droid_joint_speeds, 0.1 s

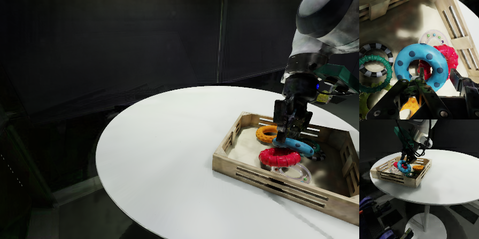R joints 1 12 5 -129 34 123 -11, 462 152 67, -25 49 -84, 15 87 46, 48. Camera 281 573 350, 76 -43 -48, -51 -86 -5

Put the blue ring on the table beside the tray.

[0.00, 0.00, 0.00, 0.00, -0.02, -0.01, 0.00, 0.46]
